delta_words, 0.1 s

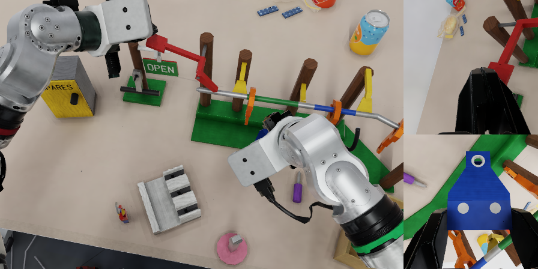R 123 504 254, -1 88 47, -52 -41 75, 52. L -76 395 382, 66 53 54, 16 60 -78, 0. Camera 662, 0 89 46, 100 0 0

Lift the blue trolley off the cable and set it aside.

R left 3 down 14 near 5 tipnear 3 cw 7 tipleft 9 close 10 L right 0
